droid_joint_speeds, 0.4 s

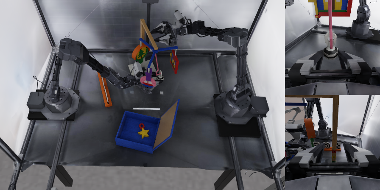R joints -57 24 7 97 78 -125, 297 -32 262, -33 94 1, 94 33 4, 50. L joints 7 21 34 -14 -48 9, 108 -65 142, 31 -94 -16, -95 -31 0, 35. Camera -742 4 1206, 57 1 -82, 3 -100 0

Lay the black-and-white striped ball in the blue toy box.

[0.00, 0.00, 0.00, 0.00, 0.00, 0.00, 0.11, 0.00, 0.00, 0.00, 0.00, 0.00, 0.00, 0.53]
